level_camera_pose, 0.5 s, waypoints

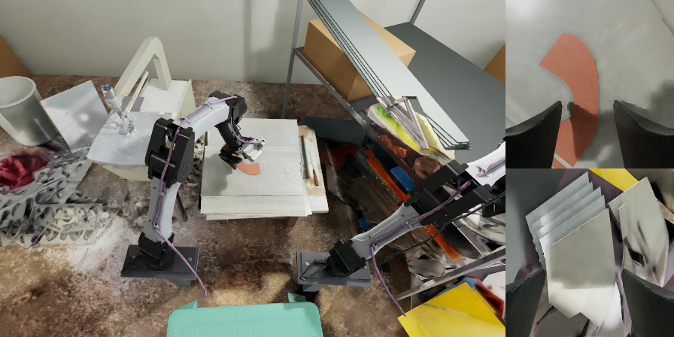R 686 681 298, 43 80 -43, -60 -10 -79, 86. L -24 810 505, 42 84 -35, -65 0 -76, 57. Camera 879, 2 86 51, 100 -2 0
R671670324543580457440490421086 L494702376542584465435500424057

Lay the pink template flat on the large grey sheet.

R671670325545579458440493421087 L493707376542584465436500424056
